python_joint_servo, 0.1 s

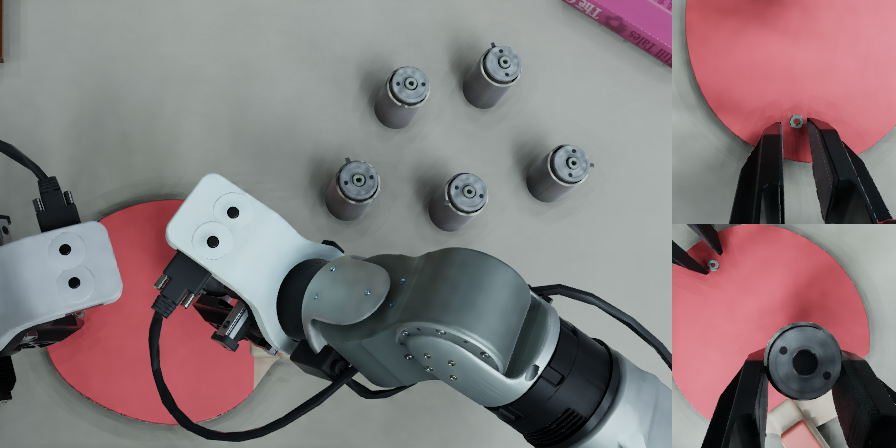R joints -60 -50 39 -17 84 74 -13, 278 -46 58, 30 45 -84, 81 -58 -2, 31. L joints -72 57 -71 -13 -55 47 -24, 268 51 25, 12 -49 -87, -97 -24 0, 13. Camera 147 -3 733, 24 -17 -96, -6 -98 16
right.servo_j([-1.042, -0.867, 0.681, -0.301, 1.472, 1.293, -0.233])
right.gripper.move(0.031)
left.servo_j([-1.253, 0.993, -1.242, -0.223, -0.962, 0.815, -0.426])
left.gripper.move(0.013)

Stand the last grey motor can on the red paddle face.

right.servo_j([-1.012, -0.862, 0.681, -0.316, 1.424, 1.244, -0.224])
right.gripper.move(0.028)
left.servo_j([-1.248, 0.992, -1.241, -0.225, -0.969, 0.820, -0.413])
left.gripper.move(0.005)
